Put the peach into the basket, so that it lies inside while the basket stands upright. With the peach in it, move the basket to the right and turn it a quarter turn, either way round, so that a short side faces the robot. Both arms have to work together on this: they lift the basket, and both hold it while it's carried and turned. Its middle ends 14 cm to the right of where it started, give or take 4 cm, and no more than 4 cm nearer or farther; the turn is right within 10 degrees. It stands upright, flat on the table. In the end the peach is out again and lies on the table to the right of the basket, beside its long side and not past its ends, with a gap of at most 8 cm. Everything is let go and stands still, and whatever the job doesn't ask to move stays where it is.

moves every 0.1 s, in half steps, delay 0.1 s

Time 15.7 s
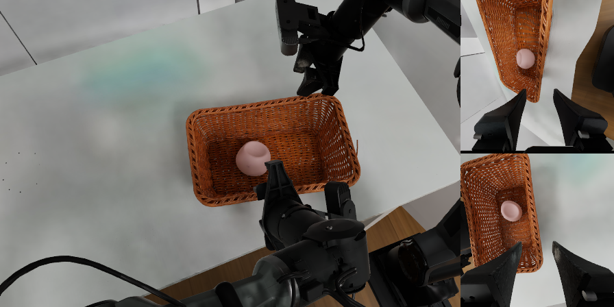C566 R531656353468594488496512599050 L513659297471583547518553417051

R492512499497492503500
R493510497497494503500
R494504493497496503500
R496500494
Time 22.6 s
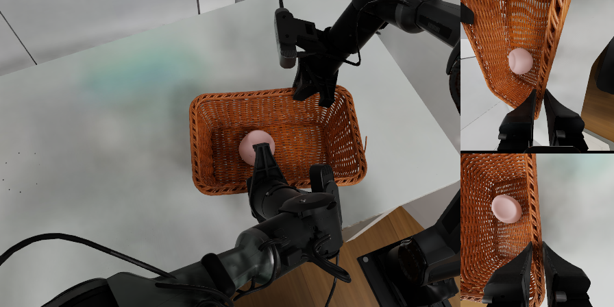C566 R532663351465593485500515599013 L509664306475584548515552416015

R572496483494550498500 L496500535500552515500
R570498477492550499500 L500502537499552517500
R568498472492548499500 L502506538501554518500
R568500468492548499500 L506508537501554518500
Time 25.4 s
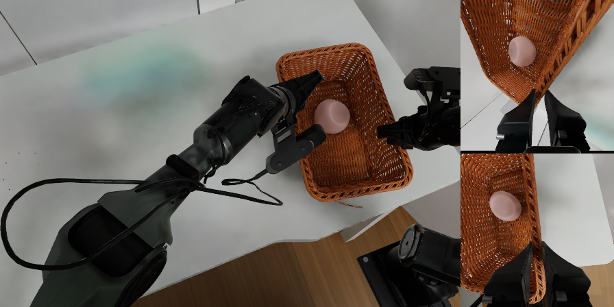C566 R574669331473592529596524512014 L526666348530580553423553464018

R500520489496496498530 L514558493499512502527
R501514487496496500530 L514552493499512502527
R498508490498494499519 L513560484497518507517
R496500498501492498500 L515590463492524518500
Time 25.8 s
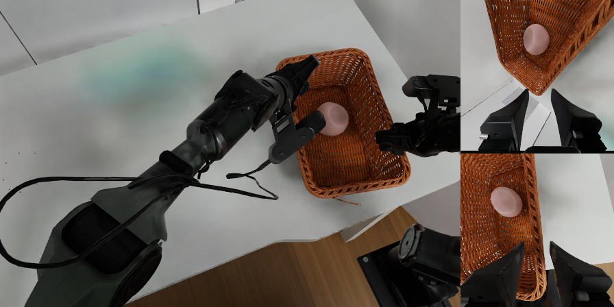C566 R575673330474593527596525509041 L526660354533574559431562462043

R496498500501490498500 L519614449487528525500
R496496500501490498500 L521620446485528524500
R496498500500492500500 L519612449487528525500
R497498501 L513592460491524522500
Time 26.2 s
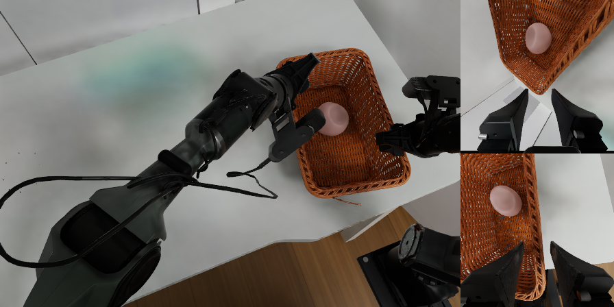C566 R575673329474593527596524511042 L526663352534575557430560462043

R499496502 L505554478498520516500
R499496502 L499518493502514512500
L497496501504510506500
L497492503505508504500
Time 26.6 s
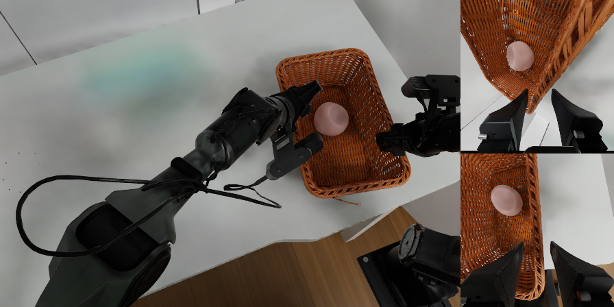C566 R575673330473593526596524513042 L528673348532579551424554465043

L497494503503504503500
L497494503
L497494503
L496494505
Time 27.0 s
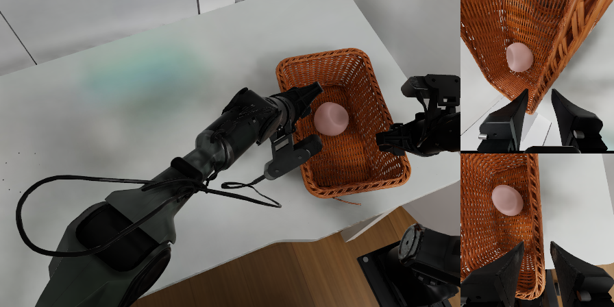C566 R575672329473593526596524513042 L528673348533579551422553467043

L498494504
L499494502
L501494503
L500496504
L501494503
hold
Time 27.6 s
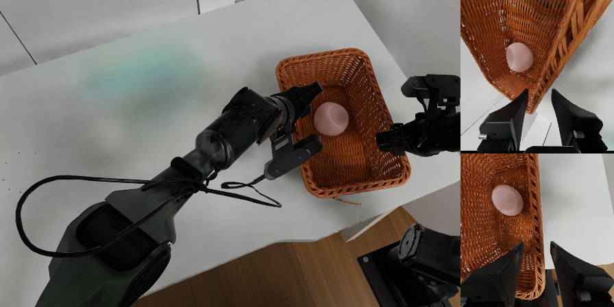C566 R575672329473593526596524513042 L528672348533579551422553467043

hold
hold
R504462500497504501509 L489480491500500500507
R510422498497508503509 L477460482500500500507
R496422505485518509511 L467446480501496498500
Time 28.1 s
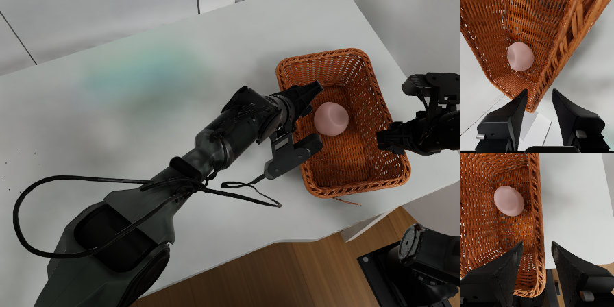C566 R575670330472593526596525513048 L527671347533579551422553467048

R480442511476528511507 L464440483502494496500
R464472518469536511509 L457444495500488494500
R456488523466540509507 L449448503501484492500
R453498524467542506509 L446454510500482489500
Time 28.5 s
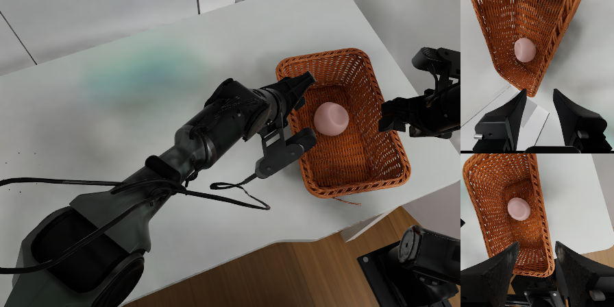C566 R572660332471594518595530496061 L521660345532579553424555464050

R455500525467542501506 L444458515500480489500
R455502525471544497509 L445458518500480489500
R457502525473544493507 L444458520502480490500
R459502526474546489509 L445458518502482490500
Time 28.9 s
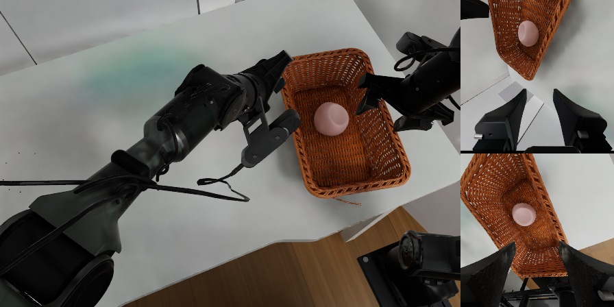C566 R564660337474596508591528470072 L512652347530577557432559457050

R461500525478548486506 L445458518500482489500
R461500525481548483508 L445458518500482489500
R462500523484548482506 L446458516500480489500
R477500514490534487500 L465478507497486492500
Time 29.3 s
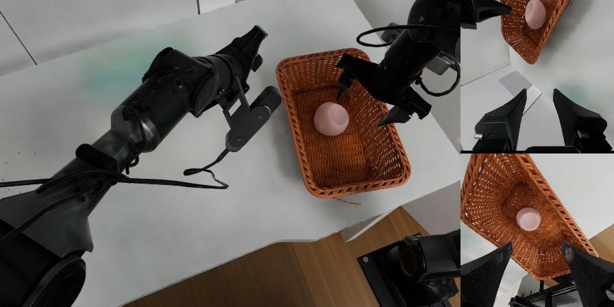C566 R557660342482598501583515446082 L503643352528574562439563452050

R479500513494530489506 L468482504496488494500
R480502511496528488506 L470486505496490494500
R479502513496530488500 L469482507497488492500
R485500509498522490500 L481484503499492493500
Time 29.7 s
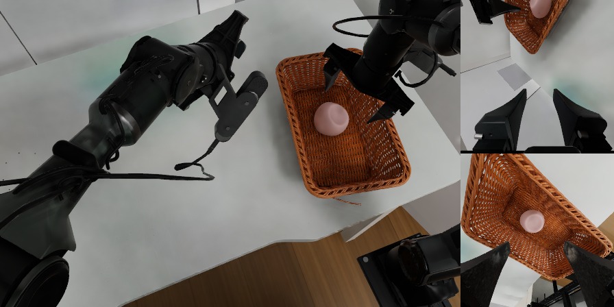C566 R553660345490599500573508432089 L497639353525573563444564448050

R489500506499518493505 L483486504498492495500
R491500505499516493505 L486488503498494495500
R491500505499514493500 L486488503498494495500
R491500505500514494500 L488484504500494494500
